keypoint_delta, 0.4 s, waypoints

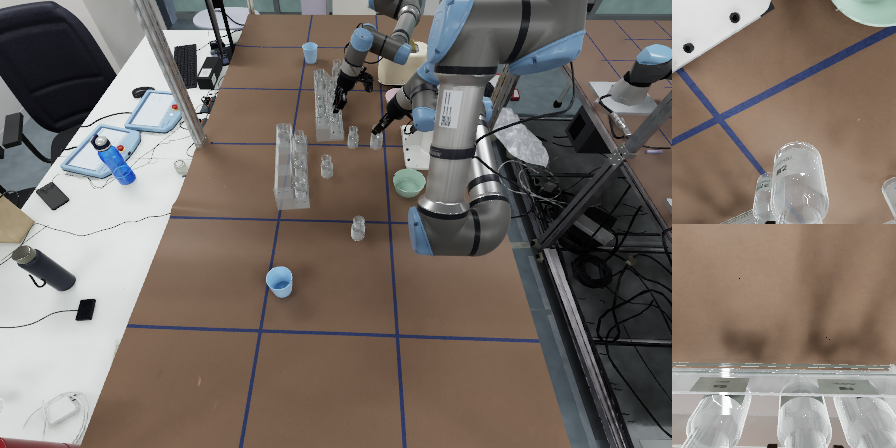R -12 906 1241, -34 94 -2, 6 0 -100, 43. L 145 835 1021, -42 87 27, -54 0 -84, 39. Camera 1000, -1 82 58, 100 1 0

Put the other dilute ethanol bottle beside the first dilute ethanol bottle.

R501431525500501505500500496 L402480515513501507463501445
